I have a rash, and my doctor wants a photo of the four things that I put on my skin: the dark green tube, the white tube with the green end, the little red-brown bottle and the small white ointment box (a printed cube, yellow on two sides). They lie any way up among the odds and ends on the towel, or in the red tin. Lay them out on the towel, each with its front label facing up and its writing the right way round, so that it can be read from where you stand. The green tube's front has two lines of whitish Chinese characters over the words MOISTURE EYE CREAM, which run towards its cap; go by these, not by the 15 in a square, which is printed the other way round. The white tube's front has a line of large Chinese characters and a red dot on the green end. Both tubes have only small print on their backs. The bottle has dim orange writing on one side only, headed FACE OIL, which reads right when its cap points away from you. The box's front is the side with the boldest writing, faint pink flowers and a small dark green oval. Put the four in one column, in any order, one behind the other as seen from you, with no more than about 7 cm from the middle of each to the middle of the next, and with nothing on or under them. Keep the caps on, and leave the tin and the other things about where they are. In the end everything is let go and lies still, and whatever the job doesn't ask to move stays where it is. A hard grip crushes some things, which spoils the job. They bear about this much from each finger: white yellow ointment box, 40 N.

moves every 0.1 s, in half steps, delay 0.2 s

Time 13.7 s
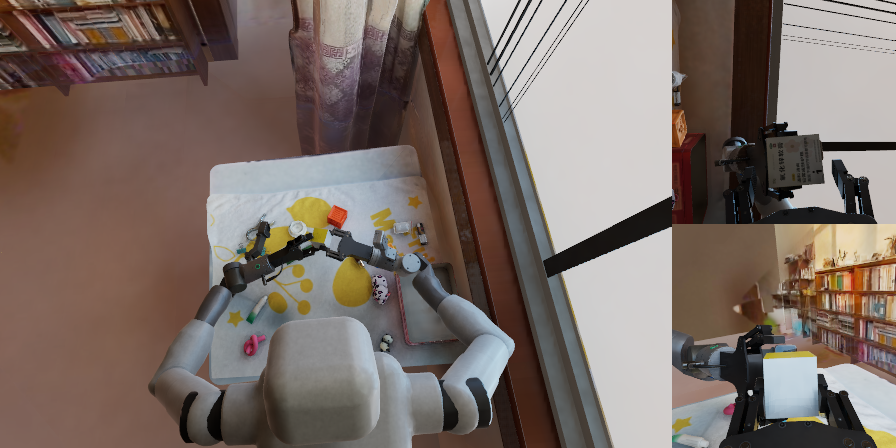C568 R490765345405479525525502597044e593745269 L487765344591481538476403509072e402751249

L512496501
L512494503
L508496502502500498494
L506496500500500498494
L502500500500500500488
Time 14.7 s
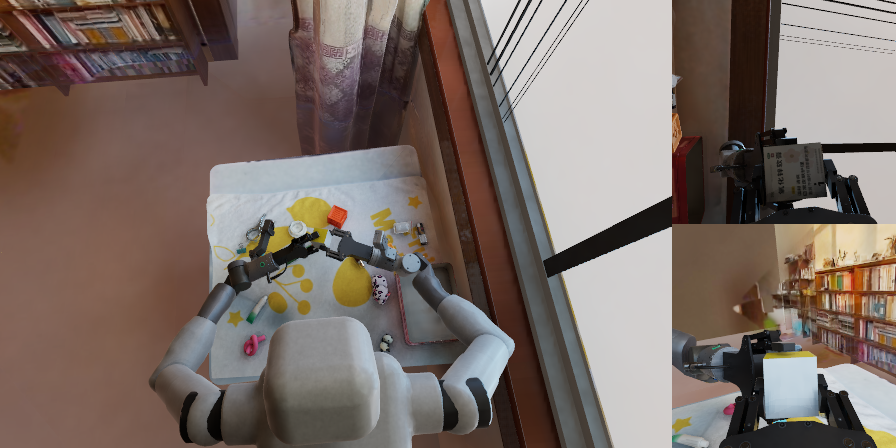C568 R490765345405479525525502597044e593745269 L490764344591481538476403508052e402751250

L502498500500500500488
L502498500500500500488
L500498500500500500488
L500496500500500500494
L500496500500500498494
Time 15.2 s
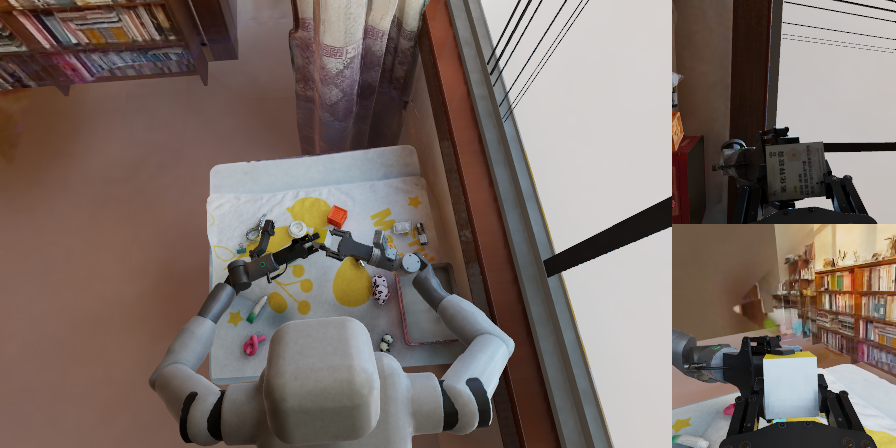C568 R490765345405479525525503597044e593745269 L490765344591481538477403509047e402751250

L500496500502500498494
L500496500502500500504
L500496500
hold
hold
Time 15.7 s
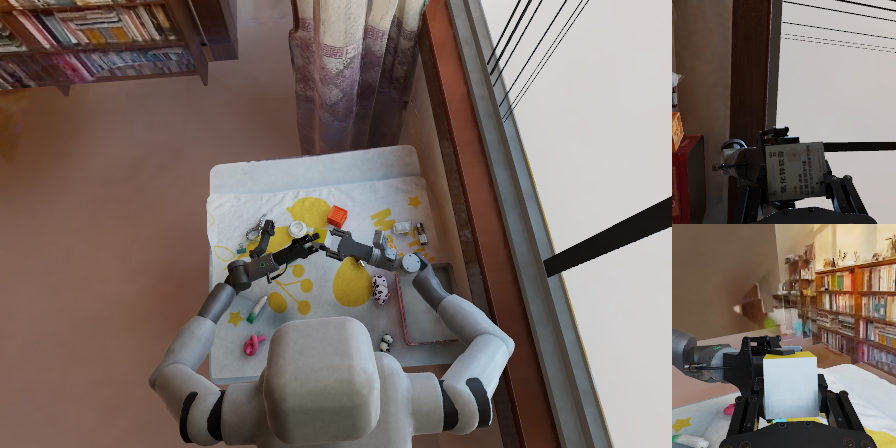C568 R490765345405479525525502597044e593745269 L490765344591481538477403508047e402751250

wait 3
R500502500500500500514
R500502500500500500513
R500502500500500498510
hold
R512502495
R522504493
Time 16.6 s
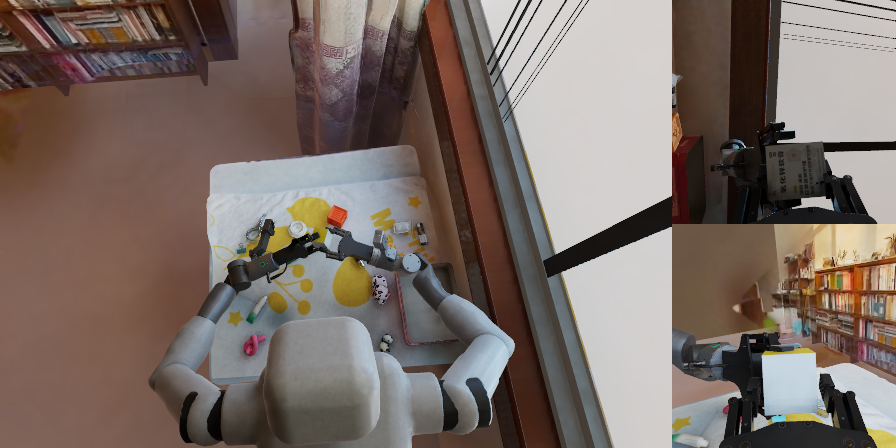C568 R491765345405480525525502597056e595744268 L490764344591481538476403508047e402750251

R545510486 L504514496510506508500e493488520
R561512481 L506524492521514517500e494484534
R543512488 L500522498515510515500
R532484492495500486500 L500518500515508513500
R536456492493500472500 L504528494521514519500
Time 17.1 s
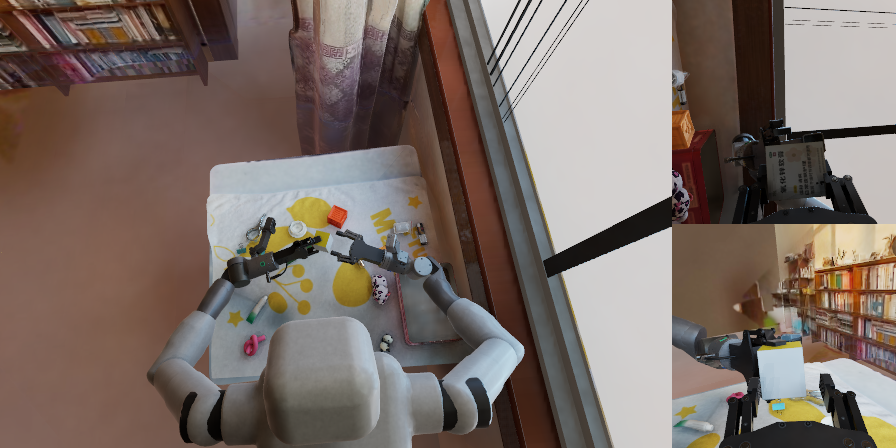C568 R501767343405482526526503597056e601740265 L490767343594485529485401498047e401748255

R528460493499500480500 L502516500515510513500
R530460493497498480500 L502516500515508513500
R542464494491498470500 L504528494521514519500
R536466500499500480500 L502518498515508513500e495482526
R536470500499500480500 L502516502515508513500
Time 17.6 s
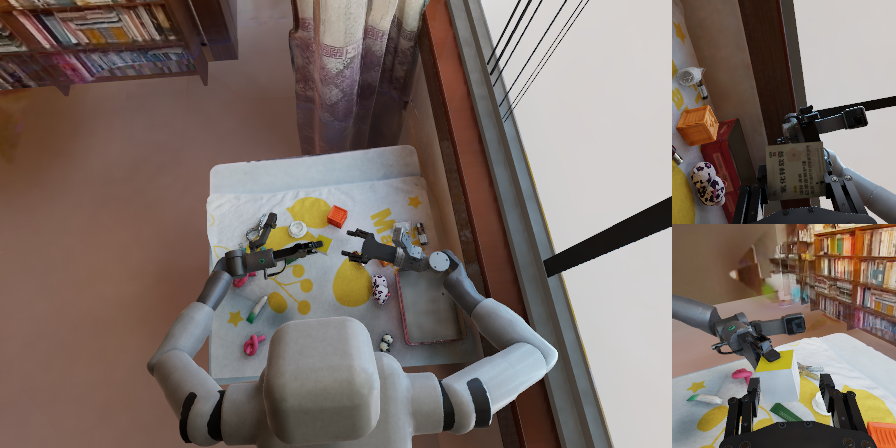C568 R511758342404505526526503596056e613727261 L491773341598495518498402482047e401746261

R552474498493500470500 L504530492523514521500
R540472504497500480500 L502518500517510513500
R540478502497500480500 L502516500515510513500
R556486499493500470500 L502528496521514519500
R542482504497500480500 L502516498515508513500
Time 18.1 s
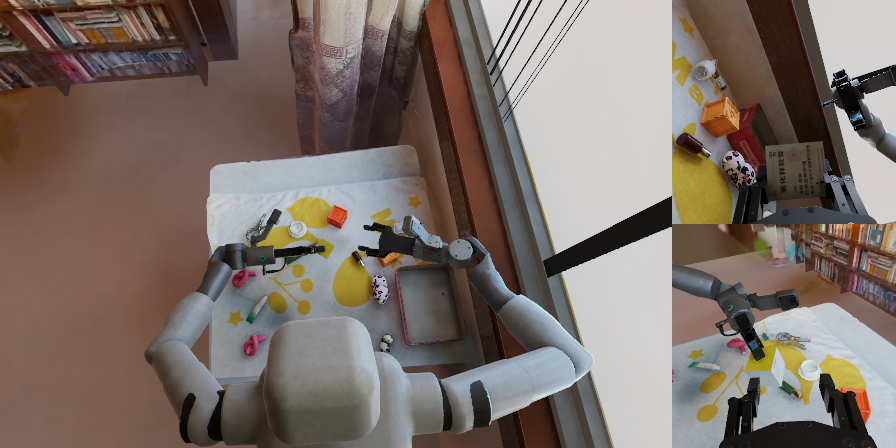C568 R520755342406524525527503596056e621714259 L492777340599505509507405469047e401742266

R540486506497498480500 L504516500515508513500
R558498503493498470500 L504524494523514519500
R544490508497500480500 L502516498517510513500
R542498506497500480500 L502516498517510513500
R558514505493500470500 L502526496523514519500
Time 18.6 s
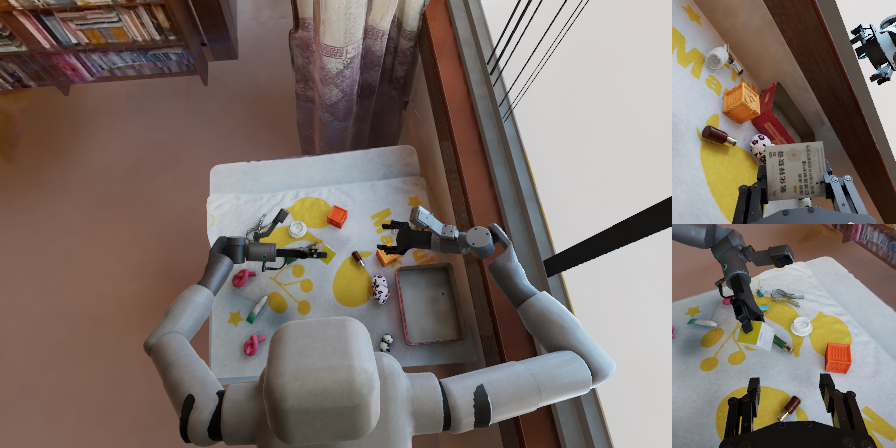C568 R533752343414545524528502596056e624706256 L492782338598517501516413452047e401740270

R545504510497502480500 L504516498515510513500
R539512510497502480500 L506514496515510513500
R552534506493500470500 L506524494523514519500
R534522506495500482500e496510508 L504514498517510511500
R520526507495500482500e493518514 L502516498517510513500
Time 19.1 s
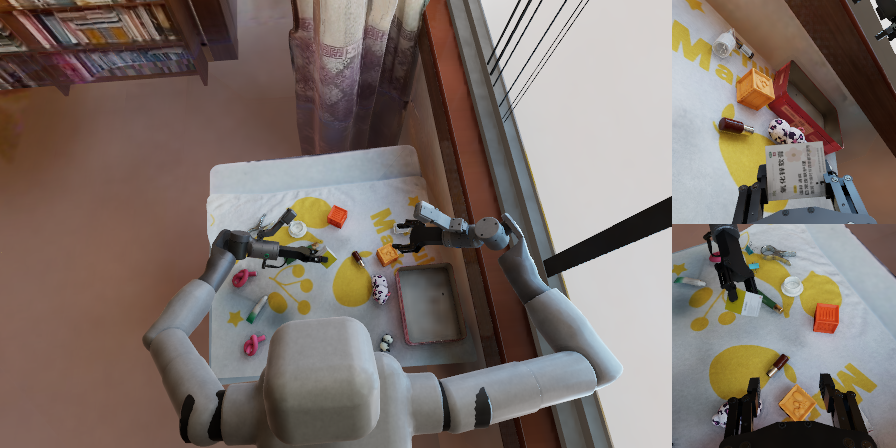C568 R546758344427566521528501596056e624704257 L493788337595532495522426436047e401737272

R524546503491500470500 L502528496523514521500
R518544503490500466500 L504526494527516523500
R508536502490500468500 L504526494527516521500
R498524500490498468500 L504528494527516521500
R494516498490498466500 L502530496527516523500
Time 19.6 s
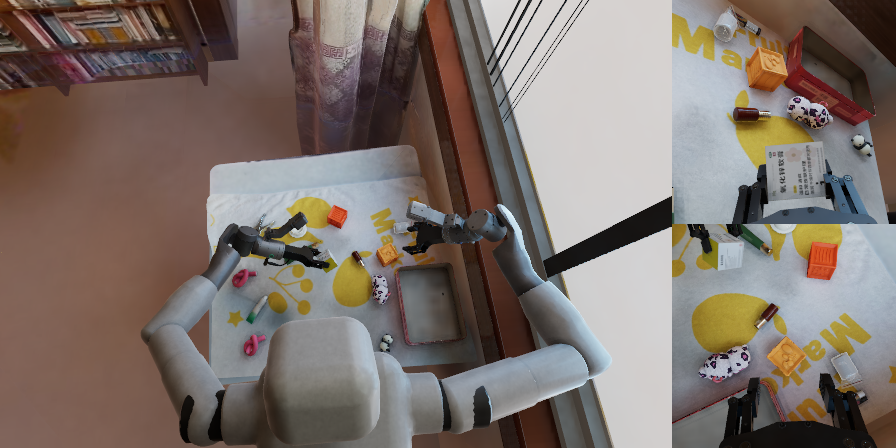C568 R553768345447583516530501595056e622707262 L493795336587548492524444421047e400735275

R490504500497498482500 L502528496527518523500
R488496501 L502526496527518523500
L504528496527516523500
L504526496527516521500
L502528496527518521500
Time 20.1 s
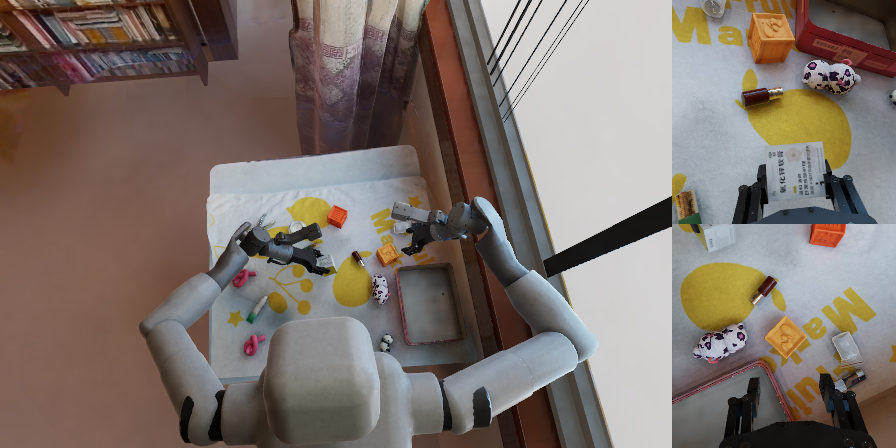C568 R552770345459591512529500596056e619708268 L493804334573568495519473406047e400732277

Re502486504 L502528498527518523500
Re502484504 L504528498527516523500
L506526496527518521500
L504524496515510511500
L504520498
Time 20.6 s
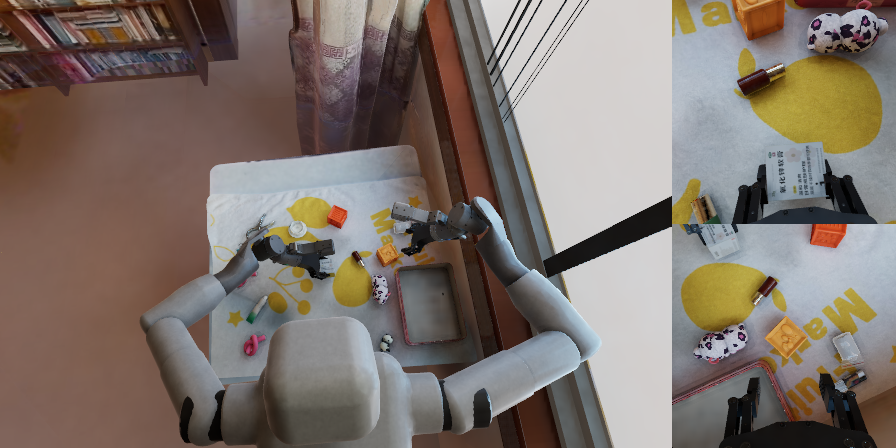C568 R552770345459591512529500596056e620706268 L493811334559581503508498400047e401731278

L500516502
L496516502
L498510502500500502514
L498506500500500502513
L498504502500500502509
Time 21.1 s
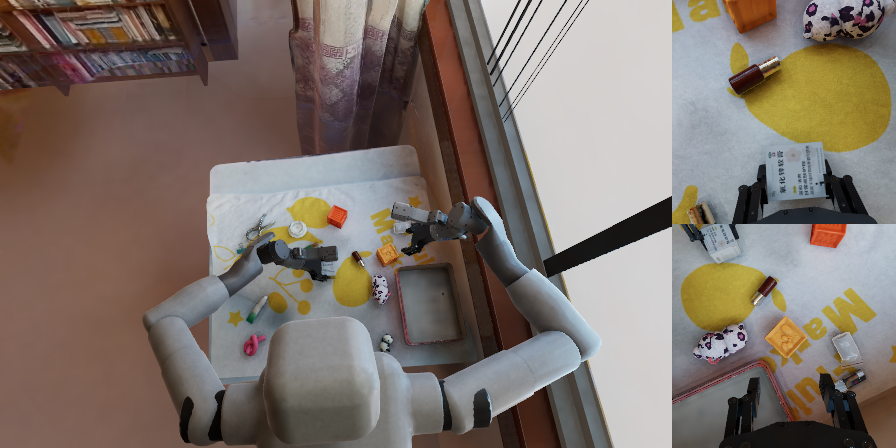C568 R552770345459591512529500596056e620706268 L494813334558581503507499400050e402731279

Re500488504 L496504502
Re500486504 L490494502
L482482501
L478476503e481494489
L482476503e485496489
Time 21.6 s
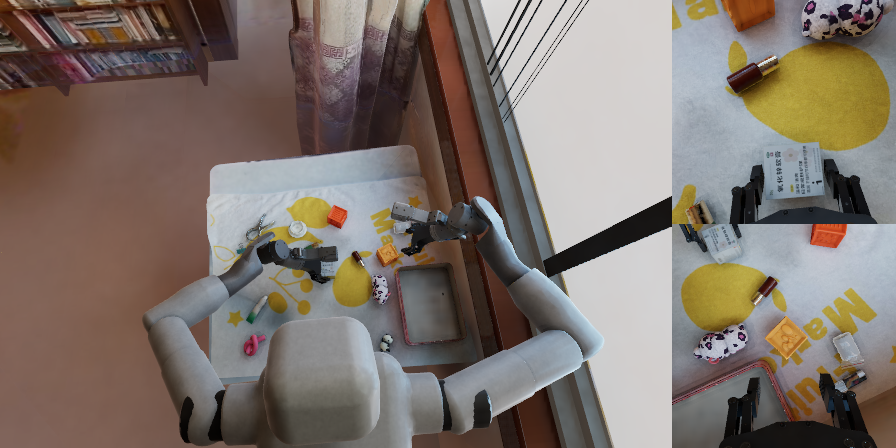C568 R552770345459591512529500596056e620704268 L492811334558582503507499400058e400731278

L486480501
L488486499
L490488502
L490486504
L490486502
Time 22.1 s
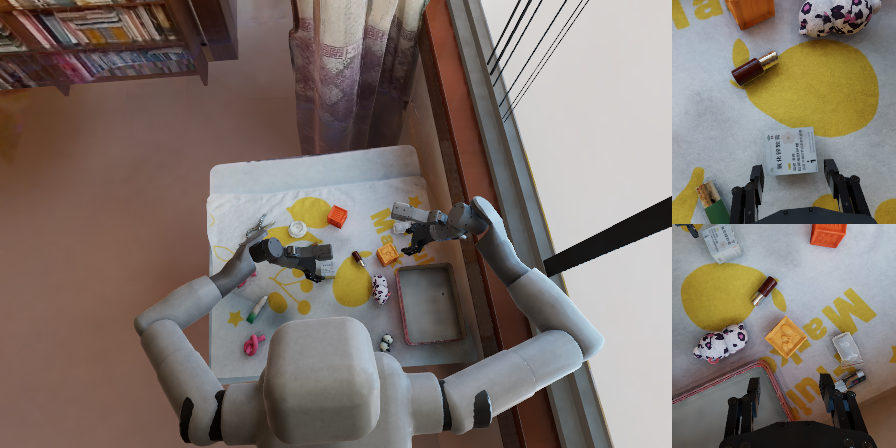C568 R552770345459591512529500596056e620704268 L489808333558582503507499400058e398729277

L490486502
L492490502
L496494504
hold
hold
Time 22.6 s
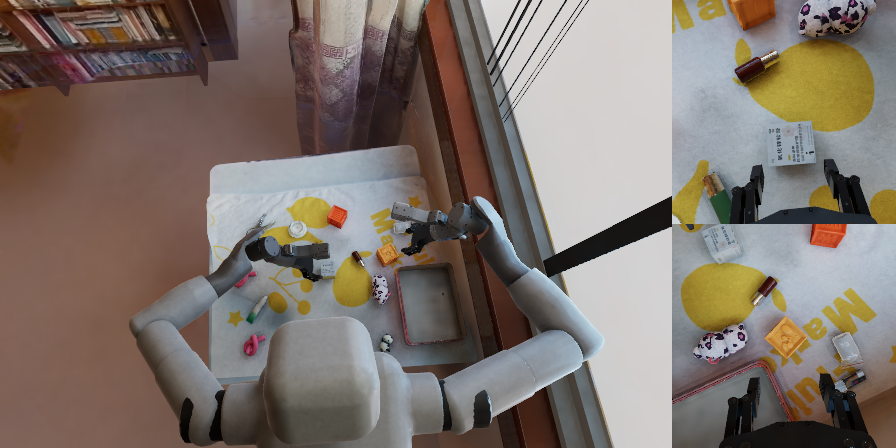C568 R552770345459591512529500596056e620704268 L487805333558582503507499400058e396728276

hold
L512484505502490500513
L524468507502482500513
L548474506500480500509
L565490511500480500500
L578502508500482498500
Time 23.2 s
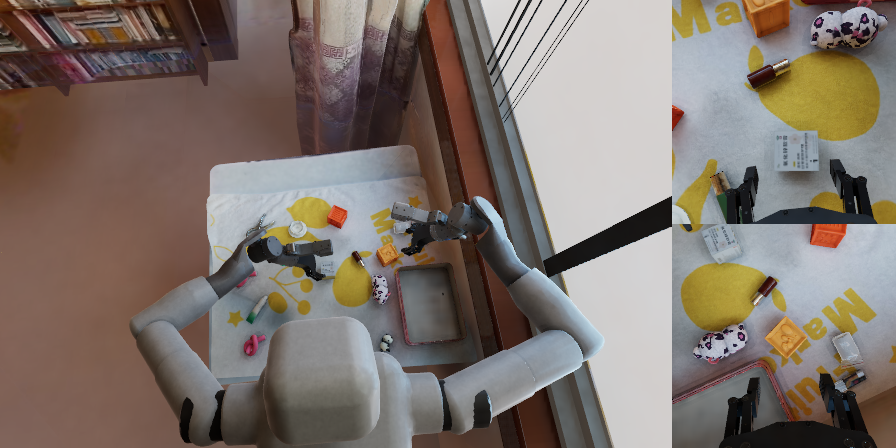C568 R552770345459591512529500596056e620704268 L493801336556582511520500402071e399731276

L570510509500482498500
L542512506500488498500
L530516507498488500500
L529520511498486502500
L534518506500488500500
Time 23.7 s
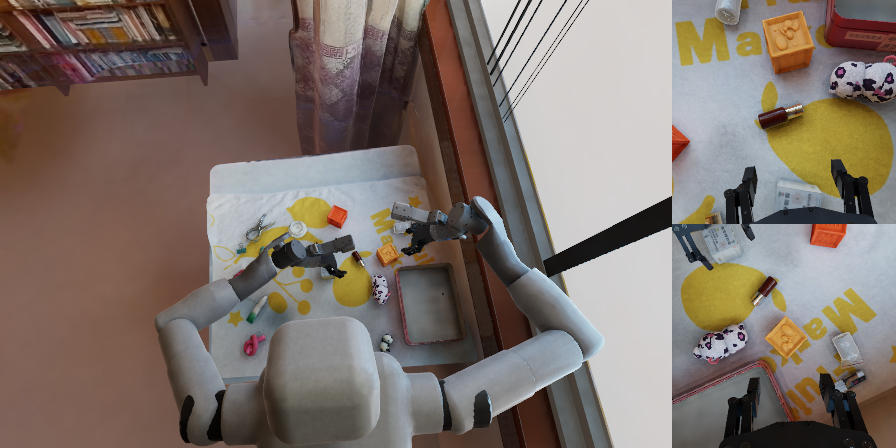C568 R552770345459591512529500596056e620704268 L507802339554582519533500406071e408738278

L520514503500492500500
L514514501498492500500
L512514505498490500500
L512514503498490500500
L510514504500490500500
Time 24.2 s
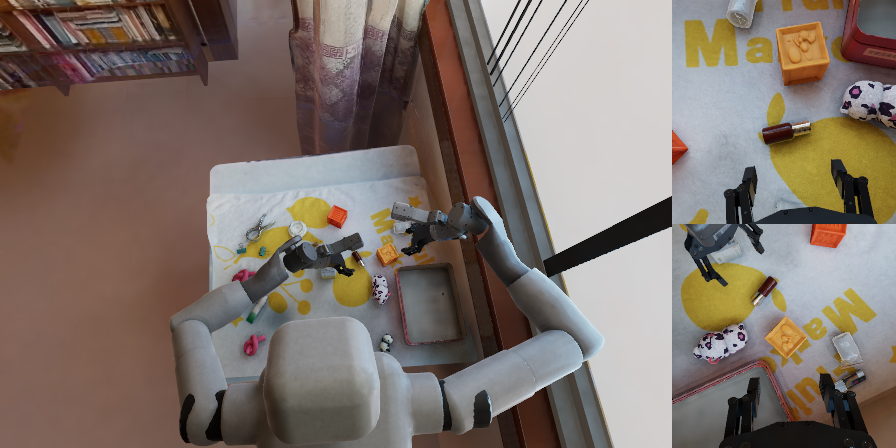C568 R552770345459591512529500596056e620704268 L512805340553582523541500409071e414743277

L508512502500492500500
L508514502498488500500
L508514504500484500500
L508514500498488500500e512510493
L504510496498494500500e502500502
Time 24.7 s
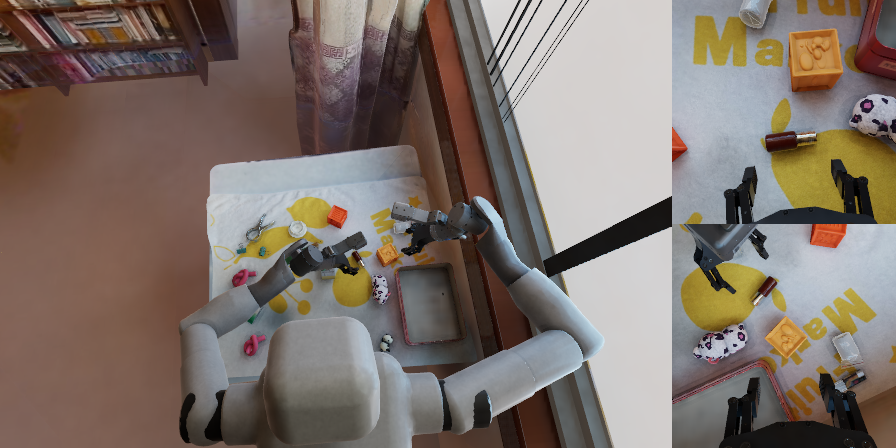C568 R552770345459591512529500596056e620704268 L514807341550581529550500413071e417746276

L498504502
hold
hold
hold
L508518508
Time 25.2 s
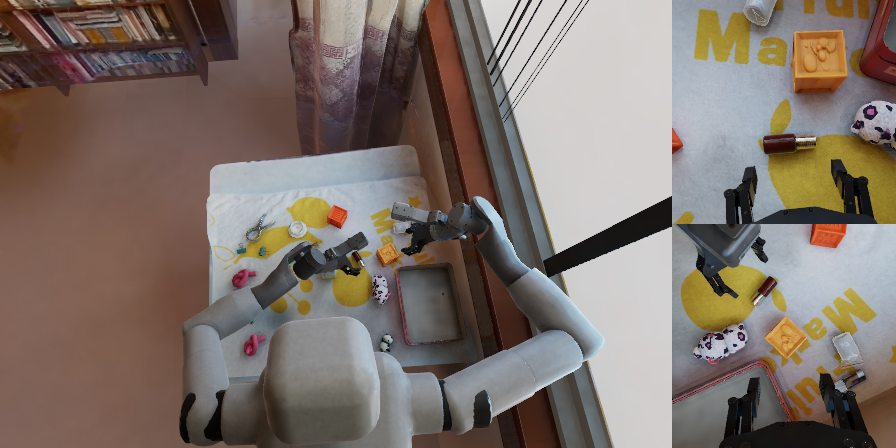C568 R552770345459591512529500596056e620704268 L515808341550582530552500414071e420747276

L519534513
L521542513
L521540513
L517532511
L514526509
L508518508
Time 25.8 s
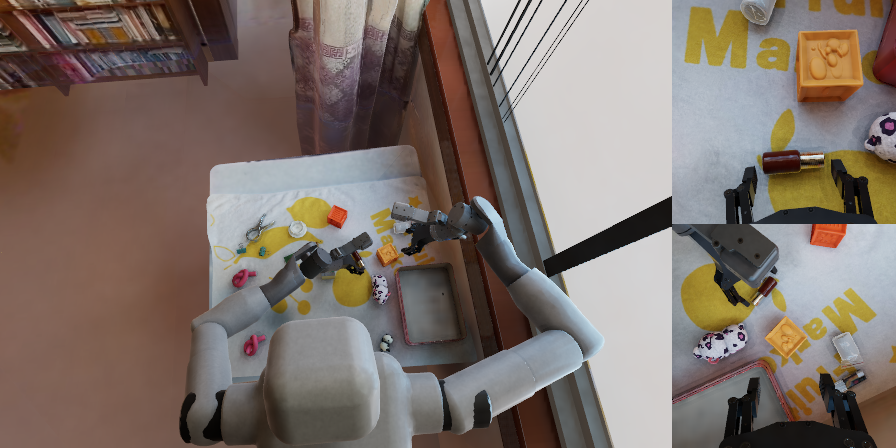C568 R552770345459591512529500596056e620704268 L519816344550581530552500414071e424748277

L506512504
L502508502500502500468
L502504500500502500468
L498502502500500502478
L498504500500500502480
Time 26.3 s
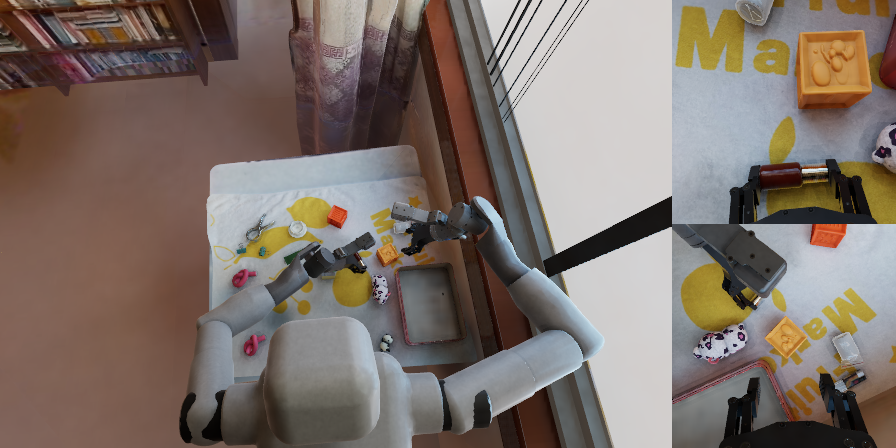C568 R552770345459591512529500596056e620704268 L521818345550581529551499414060e426748278

L498504500500500502481
L498502500500500500481
L498488500
L498474500
L500436502
L502406504
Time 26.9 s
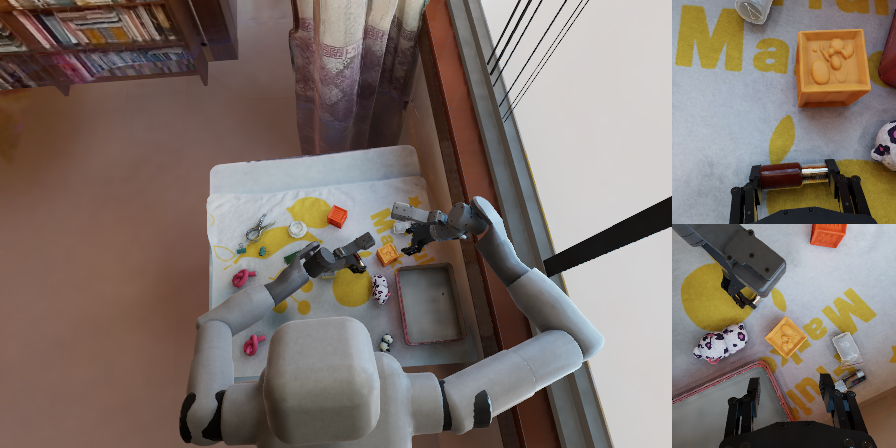C568 R552770345459591512529500596056e620704268 L520815344550582529551499414060e426747279

L504432506
L502476504
hold
hold
hold
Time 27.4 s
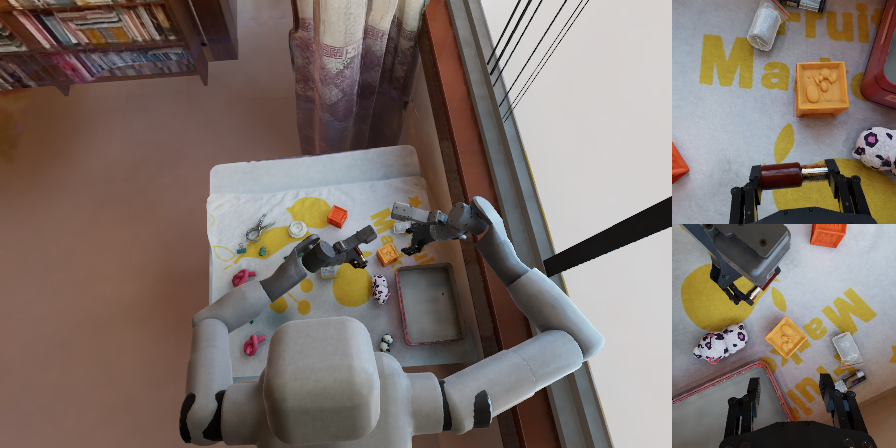C568 R552770345459591512529500596056e620704268 L521805345550581529551500414060e423743281

hold
R484500497508488506486 L500500500523538515490
R468500494518476509486 L500500500547578530490
R459502486523470511490 L494498504558592537490
R459502486523470513500 L492500502558592535490
R461504486523472513500 L494500502556592535490
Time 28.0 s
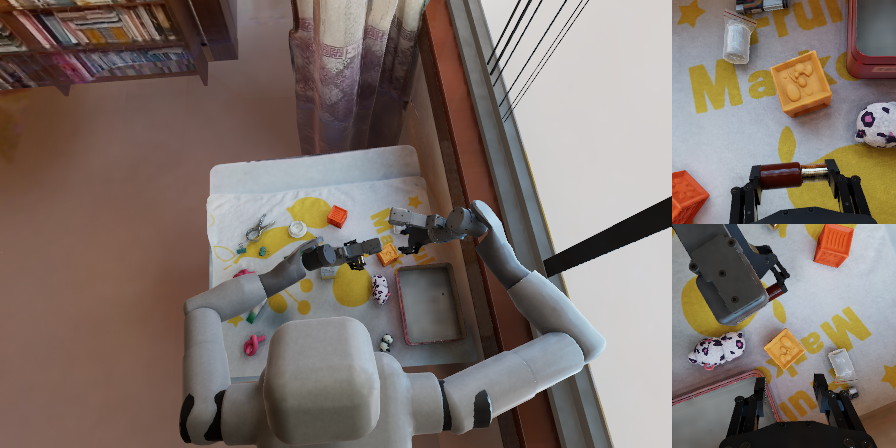C568 R545770344451585517512488598043e621705266 L521805345550581530499535406060e420732289

R461504486523472511500 L492502500556592537490
R461504484523470511500 L496500502556592535490
R461504486523470511500 L496500500554592535490
R461506486521472511500 L496500502556592535490
R459506486521472513500 L494500506558590535490e521446519
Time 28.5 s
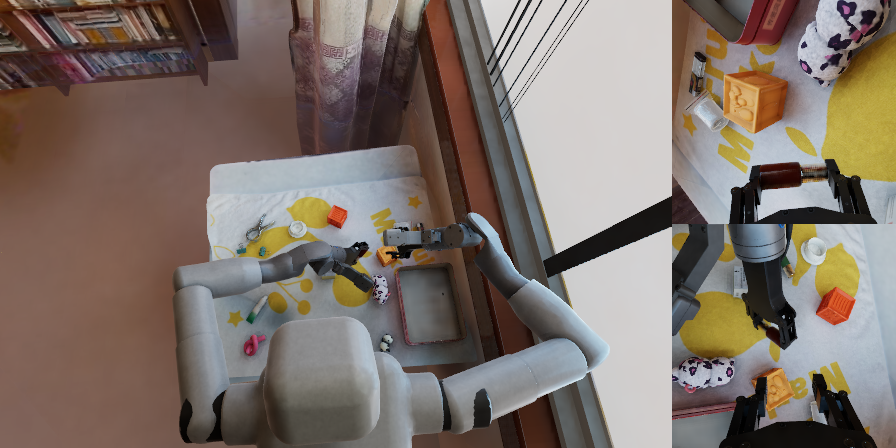C568 R536770342438576520491468594043e622706264 L521805344550582529429558460060e421714298

R459508486523472513500 L492502506556588535490e525450517
R463508488523472511500 L496502504554588533490
R461506486521470511500 L494500506556590535490
R461506488521472513500 L492500506556590535490
R461508490523472513500 L482482501539562512490e482474497
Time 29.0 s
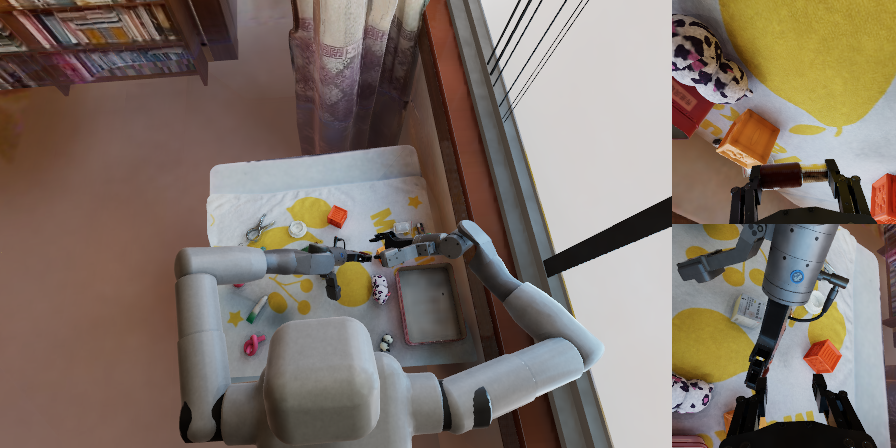C568 R525770338424563515470445578043e620709265 L521805344550581529426524562060e424701302

R461508488523472511500 L468466496520534489490e433494485
R461508490521472511500 L453458484509522482490
R461508490521472511500 L453456474507522482490
R476506495512484507500 L463470486505514488490e437500475
R476506493512484507500 L461472486507514488490e434508469
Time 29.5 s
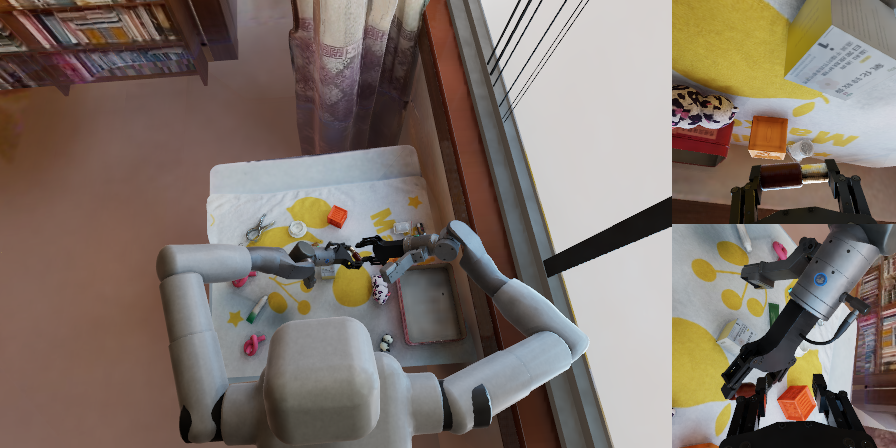C568 R516771336416553507460428557043e617714269 L514797341565572525450516585060e417695300

R470506491519476511500 L459462474507520482490
R474504493512484509500 L465474484506514490490
R476506497512484507500 L461474488506514490490
R472506493516478509500 L459462478507522484490e442512459
R474504497512484507500e477530513 L457476488508514490490e446518461
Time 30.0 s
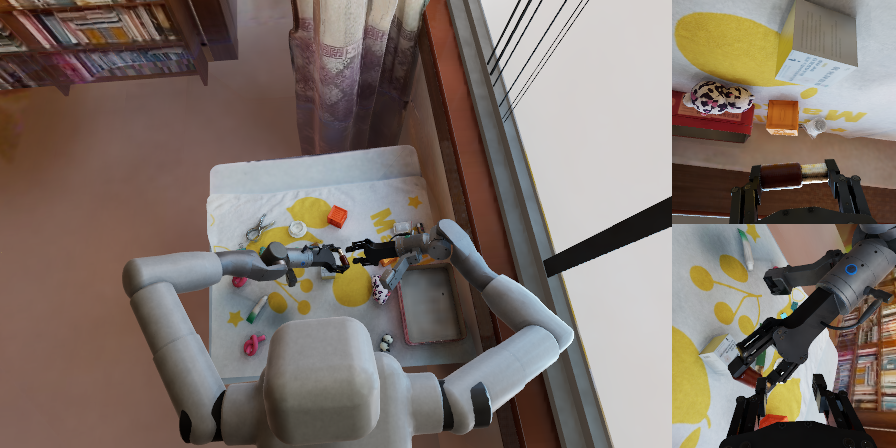C568 R509772334411546498457418538043e612720273 L504788335577561516468516594060e402695292

R478504497512486507500e477530511 L470478491505510488490
R476506495514482507500 L475476485505516486490
R476506497512484507500 L470482493506514490490
R484502501508490506500 L478494499504506496490e481514483
R490502500508490506500 L482494499506508494490e483520483
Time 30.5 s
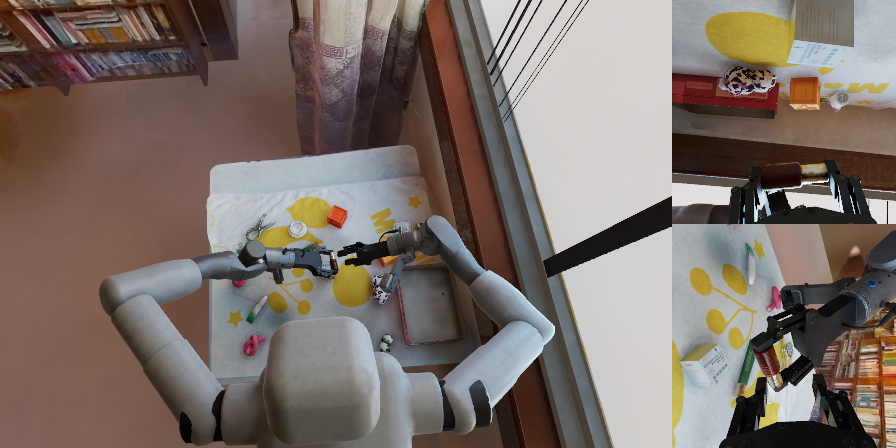C568 R503773332409541490458412522043e607726276 L498782331585552508482514597060e394697286

R492502498510488506500 L486490497506512490490
R492502500508488506500 L484492501506510492490
R492502500508490506500e487500517 L486494503504508494490
R494502502506492506500e493494514 L488496503504506494490
L488496501506512490490
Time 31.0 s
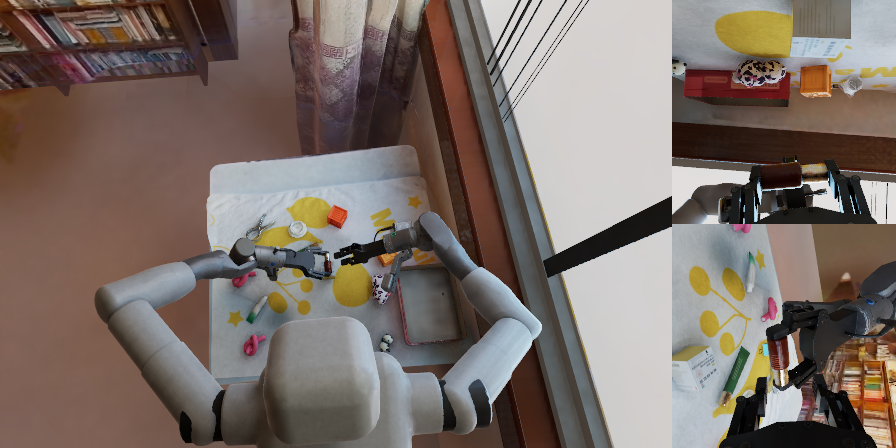C568 R501773332409537484461408510043e603729279 L494780329589545502493511599060e392700284

L486496499507518486490
L490500502508514490490
Re504486506 L494502504504506496490
Re506486506 L498502504
L500502504
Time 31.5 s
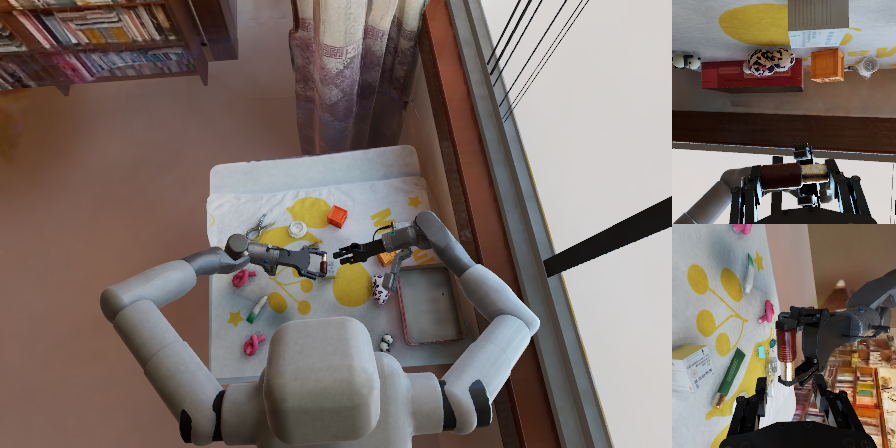C568 R501773332408536483462408509043e602728280 L492779329592538494504507600060e393703284

hold
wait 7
R482510495500504508500
R468518492501506514500
R473516485497504512500
R478510493498502506500
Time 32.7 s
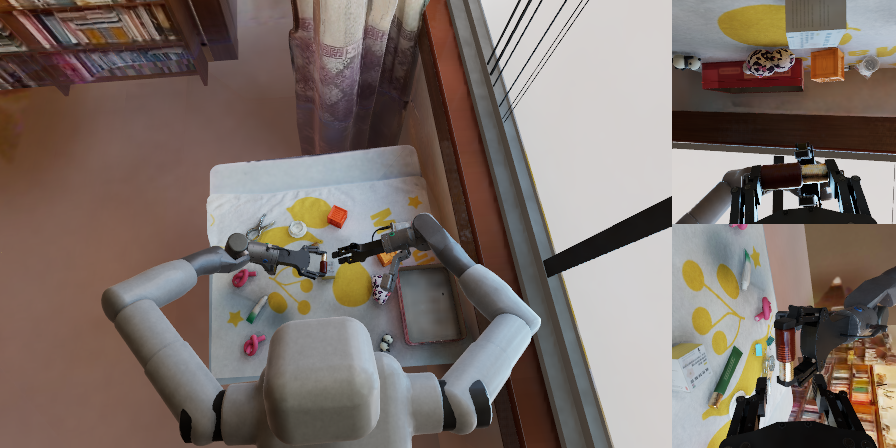C568 R498776331406532485467406509043e602728281 L492779329592538494504507600060e394703285

R478508497e495490514
R476506495e495486518
R486506497
R486502497
R484504497
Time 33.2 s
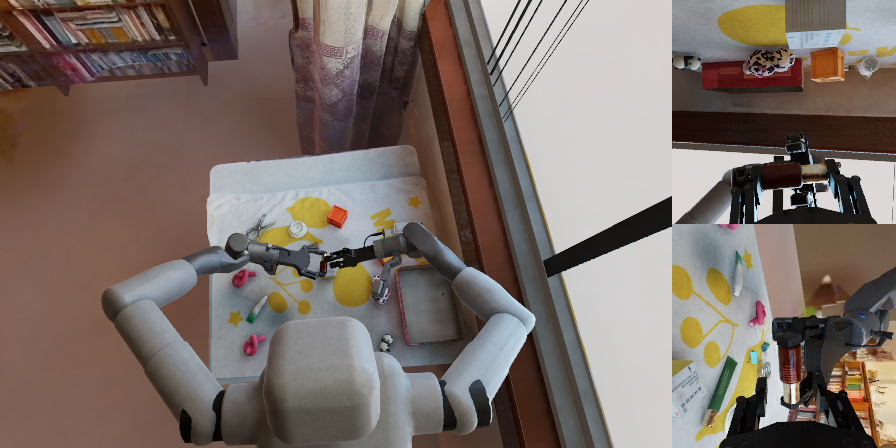C568 R493777330406530486468406509043e600729281 L492779329592538494504507600060e394703285

R484506497
R488504497e497490512
R490506496e499486514
R492504498
R494502498500500498463
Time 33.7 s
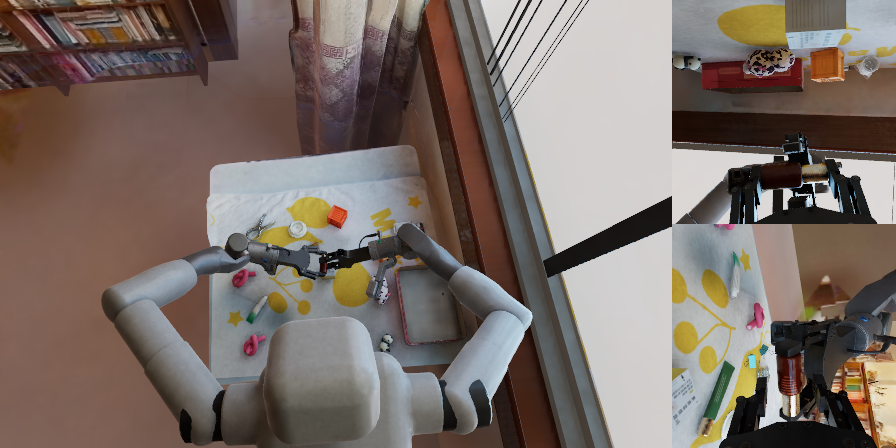C568 R490778330406530486468406509043e599729283 L492779329592538494504507600060e394703285

R496498498498500500463
R498498498500500500476
R498500498500500500485
R498500498500498500485
R498500498500498500485
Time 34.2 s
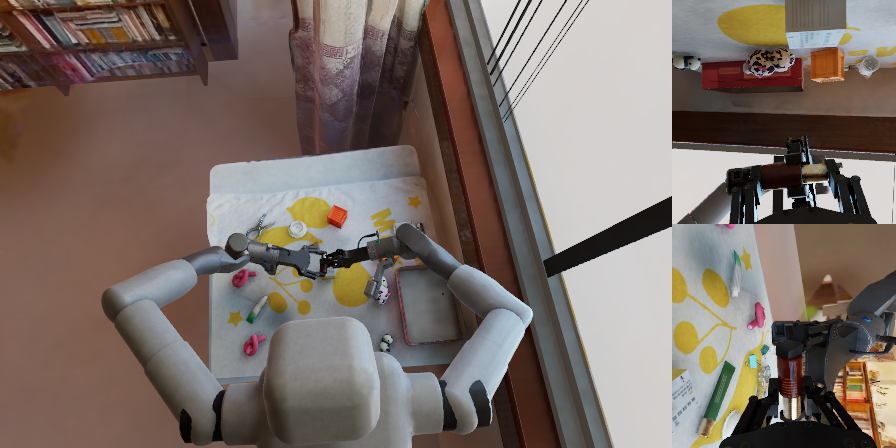C568 R490778330406531486468406509021e599728284 L492779329592538494504507600060e394703285

hold
hold
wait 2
L500500500500500500514
L498500500500500500513
L498500500500500500511
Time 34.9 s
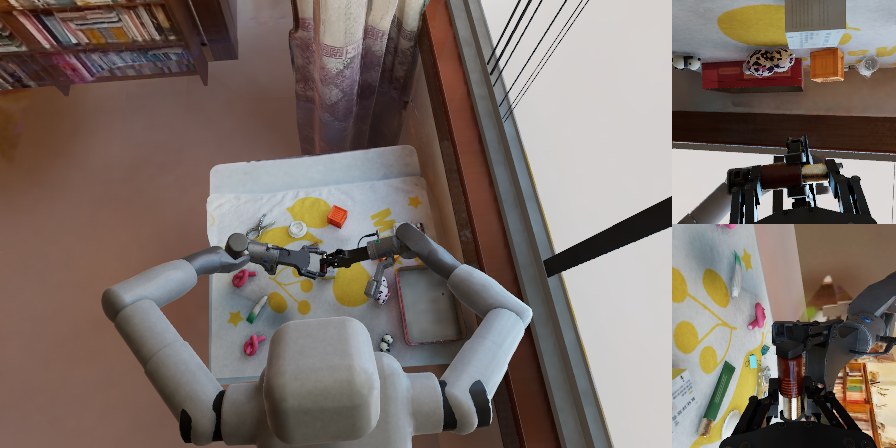C568 R489779330406531486468406509021e599728284 L492779329592538494504507600061e393703285

hold
L488494501
Re504486508 L476490501
R503512482499500486490e514472507 L454480506
R508524466501498470490 L438472505
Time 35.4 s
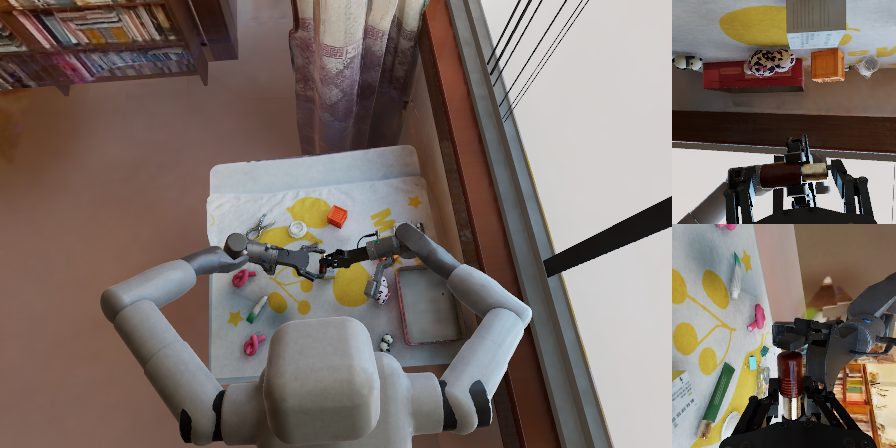C568 R489779329406530485468406509021e599727284 L490778329592538494504507600071e392702283

R505512470501496478490 L456482506
R502512468503496480490 L456494500497488512460
R506528460503496470490 L443498489491480522460
R505530446500494464490 L435502477489476525470
R506530448502494464490 L440508469489476525488
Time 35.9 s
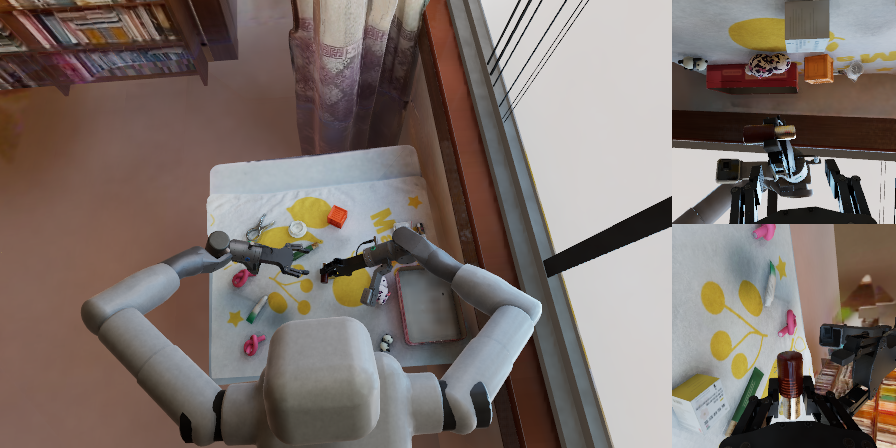C568 R491785321417553484446416508021e602721285 L476775329589545500495510599041e385698275

R506530448502494466490 L442518463489476525500e456490420
R506532448500494466490 L446520463489476525500e460500418
R504532448500494464490 L450522464489476525500
R502532450502494464490 L454524462489476525500
R502532450502494466490 L454526462489476525500
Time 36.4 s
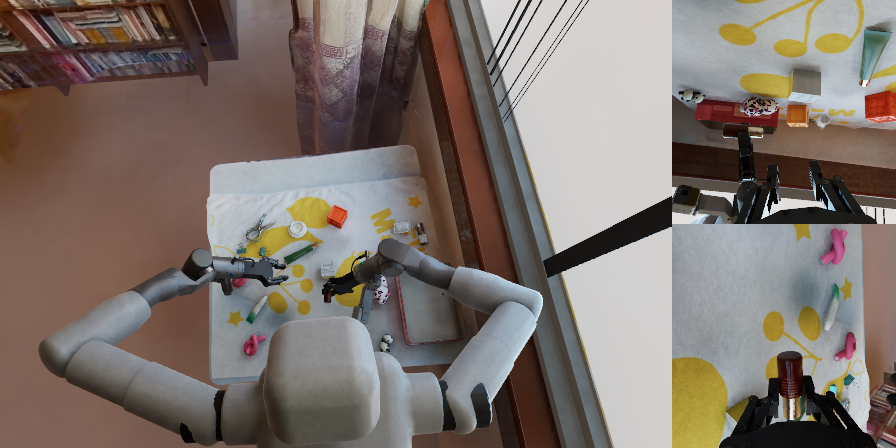C568 R493795309440578482420440505021e601719288 L460781321574566513470516594030e375693257

R502534448500494466490 L454530460489476525500
R502538450500494466490 L456534462489476525500
R502540452500492466490 L458536460489478523500
R504542456500494464490 L460538462487478523500e494514466
R502546462500496464490 L462542464487476525500
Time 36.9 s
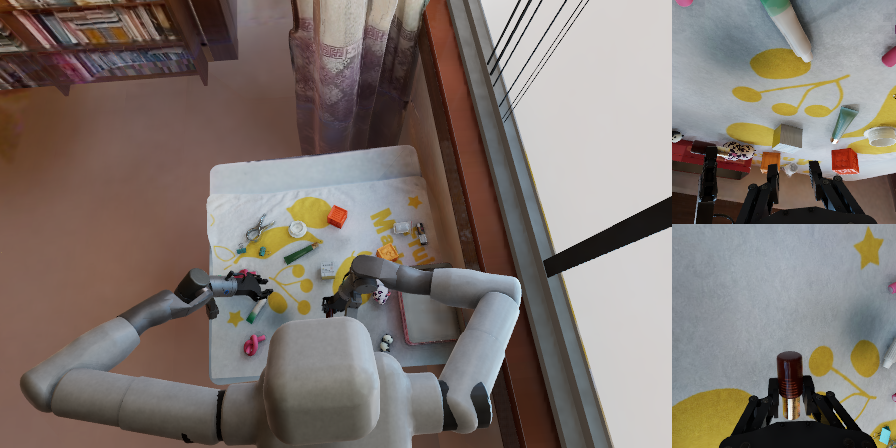C568 R495806295473594481404472500021e588722295 L446792312550584520443514581030e371694245

R501548470500494464490 L470546465487476525500
R503550476500494464490 L474546465487476525500
R499538488501498480490e437486527 L483542475487478525500
R498526494e467472524 L491540478487480525500
R507516512 L499528488489480525500
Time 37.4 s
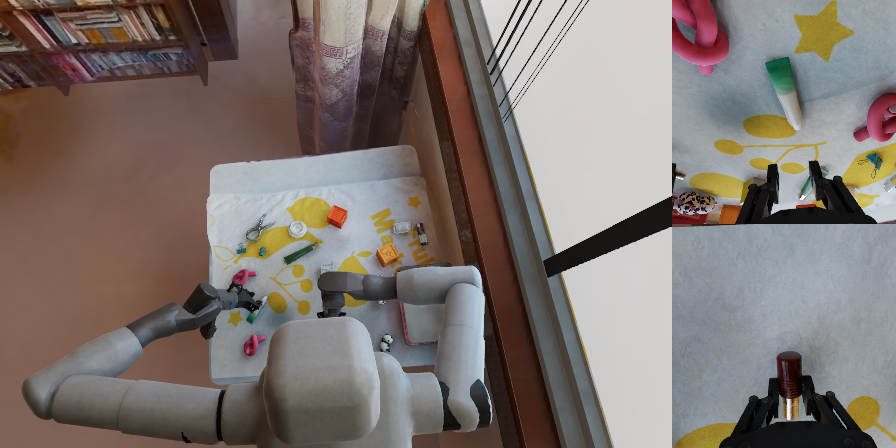C568 R495817289497598480400497497021e574724301 L437803306524595519423506563030e372696247

R504512506 L506520492487480525500
R500506502500500500514 L508508496493490514500
R500502500500500500513e487476515 L506502500
R500500500500500500511e485470517
R502498508
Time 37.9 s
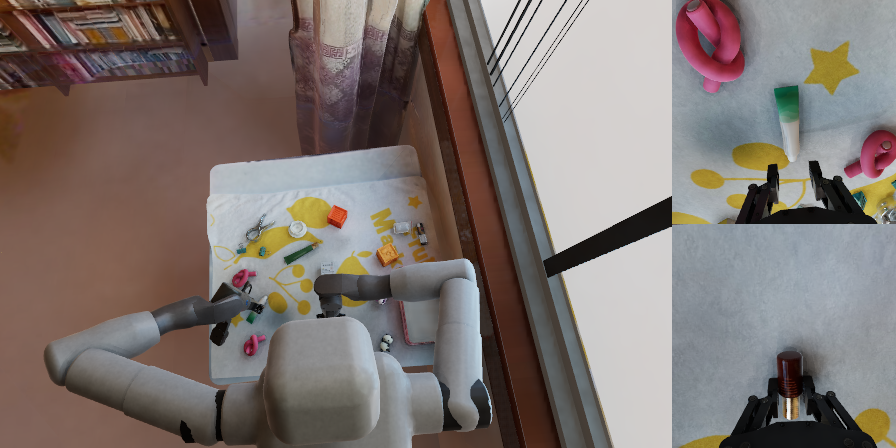C568 R496819289497598480400497497031e571721303 L437806305509598515416499554030e374697256

R500486504
R500474504
R500468508e499464514
R500470510e495460516
R500476510
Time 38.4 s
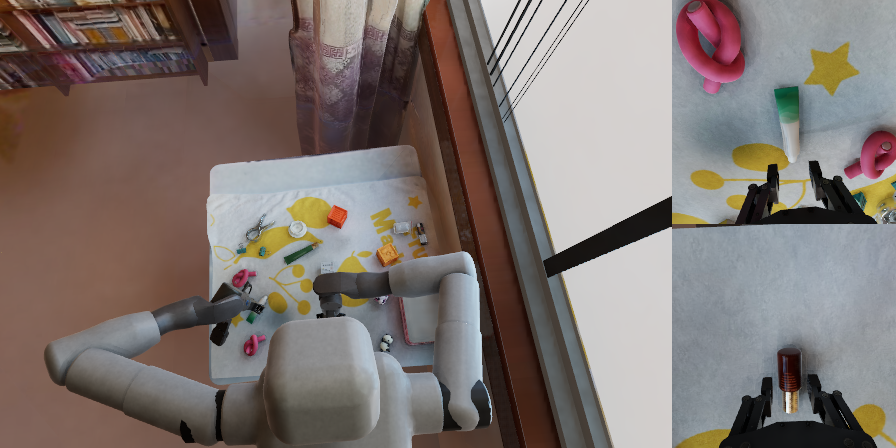C568 R496815290498598480400497497033e570716305 L437806305509598515416499554030e374697256

R500482506
R500484504
R500484504e494472508
R500484504e490466510
R502484506
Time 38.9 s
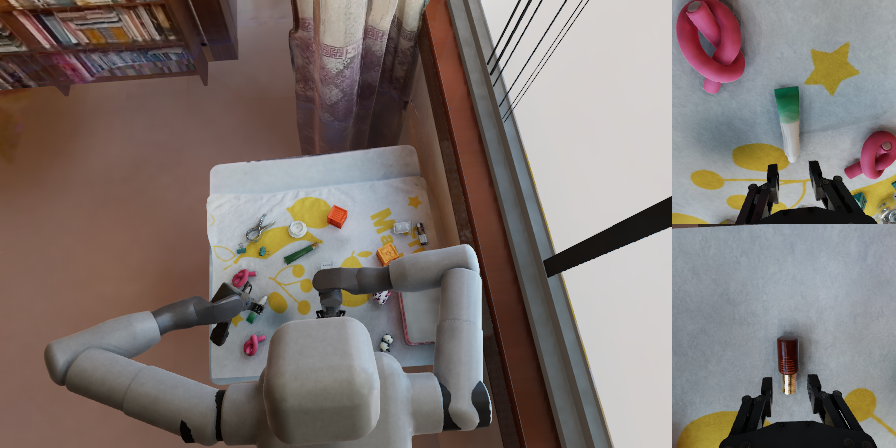C568 R496811291498598480400497497033e569710307 L437806305509598515416499554030e375697256

R500488504
R500494500
hold
hold
hold
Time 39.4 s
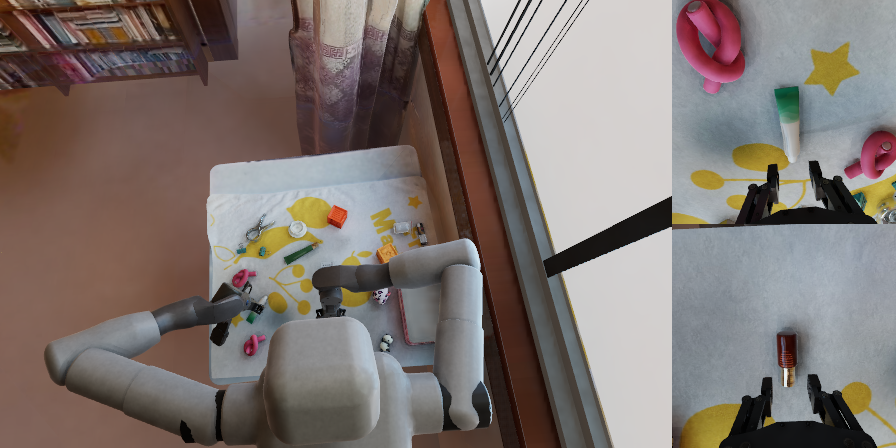C568 R496808292498598481400497496033e568707309 L437806305509598515416499554030e375698257

hold
L500520502
L502540506
L500548506
L500548504
L500538504
L498532502
L498522504
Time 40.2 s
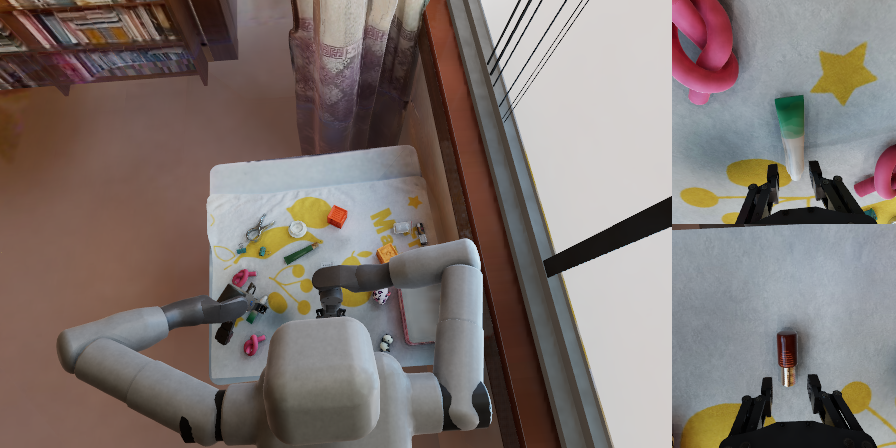C568 R496808292498598481400497496033e569706309 L438816306509598515416500554030e377701262

L496516502
L498508502500500500470
L496504500500500500470
L498502500500500500481
L496502502500498500481
